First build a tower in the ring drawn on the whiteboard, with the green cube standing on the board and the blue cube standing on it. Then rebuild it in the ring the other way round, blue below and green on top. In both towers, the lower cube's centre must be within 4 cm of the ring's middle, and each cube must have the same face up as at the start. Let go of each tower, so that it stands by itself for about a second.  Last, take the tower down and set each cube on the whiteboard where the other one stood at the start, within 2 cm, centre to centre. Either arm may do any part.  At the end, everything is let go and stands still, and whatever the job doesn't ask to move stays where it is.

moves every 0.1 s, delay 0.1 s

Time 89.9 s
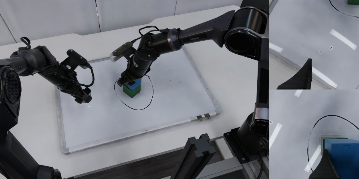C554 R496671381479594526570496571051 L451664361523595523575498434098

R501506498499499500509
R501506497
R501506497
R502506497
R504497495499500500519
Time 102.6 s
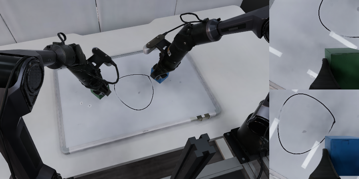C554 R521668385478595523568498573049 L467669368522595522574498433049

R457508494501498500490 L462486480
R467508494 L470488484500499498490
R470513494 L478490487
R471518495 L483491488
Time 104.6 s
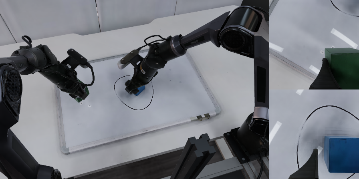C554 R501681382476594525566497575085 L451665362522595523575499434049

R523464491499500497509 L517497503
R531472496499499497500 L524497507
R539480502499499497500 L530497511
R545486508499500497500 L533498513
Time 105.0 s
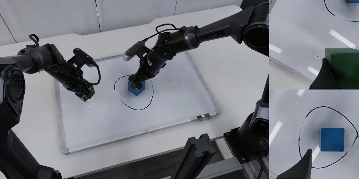C554 R509668381476594525566497575098 L459664363523595522574497433049

R535491506 L524499511
R534492506 L525499512
R537492507 L529499514
R543490509 L536499516
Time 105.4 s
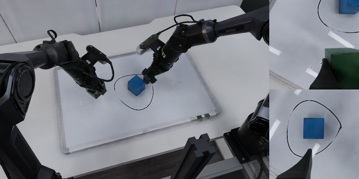C554 R520664384476594526566496575098 L468664367523595521574497433049

R535493507 L528499513
R534493506 L527499513
R537492506 L529499514
R539492507 L532498515
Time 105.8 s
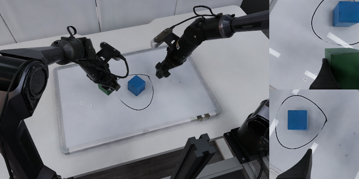C554 R530662388476594526567496575098 L477665370522595521575497433049

R532494504 L526498511
R526495502497499499500 L521499509
R523496501497499499500 L517499507
R521497500 L516499506
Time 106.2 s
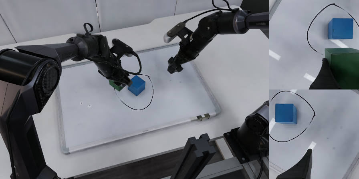C554 R541659391476594526567496574098 L487665374522595522575498434049

R518498499 L514499504
R515498498 L511499503
R511499498 L507498502
R510499497 L506498502
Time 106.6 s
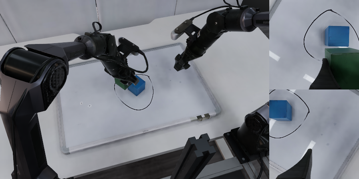C554 R545657392477594525566496575098 L491665376522595522575498434049

R510499497 L507498503
R510499498 L508499503
R510499497 L508499503
R508499497 L506498502
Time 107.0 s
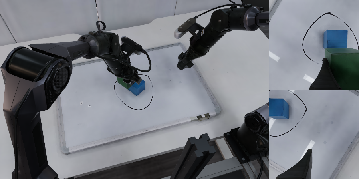C554 R548657393477594525566496575098 L493665377522595522575498434049

R505500496 L503498501
R503501495 L501498500
R502500495
R502500495
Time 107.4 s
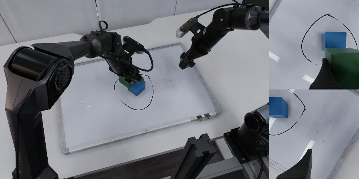C554 R549656393477594525566496575098 L494665377522595522575498434049

R502501495
R502501495
R501501495
R501501495
R501501495
R501501495
R501501495
R501501496
R501500497
hold
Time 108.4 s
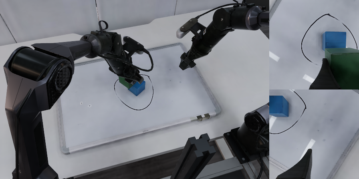C554 R549657392477594524566497575098 L494665377522595522575498434049

hold
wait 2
L505499506
L511500511500502500490
L515504514
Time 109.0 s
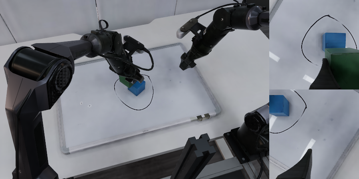C554 R549657392477594523566497575098 L495664378522595523575498434049

L516509514499503501490
L512516509498503501490
L507520505498503501490
L503521501
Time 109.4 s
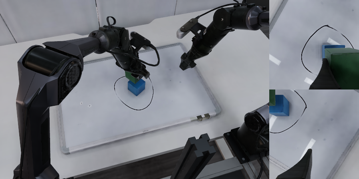C554 R549657392477594523566498575098 L500666383523595522573498432049

L501519500
L502515501
L501513501
L501511499500500500514
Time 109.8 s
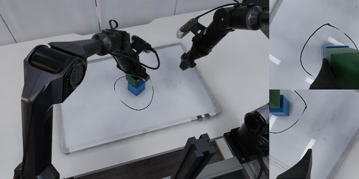C554 R549657392477594523566498575098 L500670383522595521572499431049

L501509498500500500513
L501508498499500499509
L500508498
L499508498
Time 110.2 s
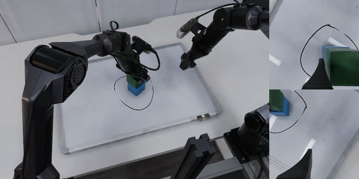C554 R549657392477594523566498575098 L500670383522595522572499431060

L499508498
L497501496499499500520
L495493494499499500520
R493501499 L490481490499499500528
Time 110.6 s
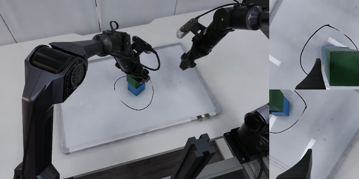C554 R549657392477594523566498575098 L500670383523595522572499431079

R486501497 L486469487499500500520
R484501497 L485472487498500500510
R475501496 L475480485
R466500497501502500500 L465489483
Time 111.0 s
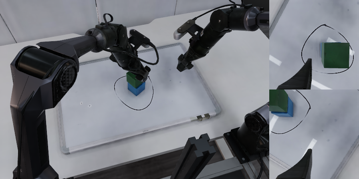C554 R546657390477595522566499575098 L498660380524595523572499430098

R461499498 L462493481
R457498498503502500500 L461496481
R455498498503502501500 L461498481
R453498497503502501500 L461500481
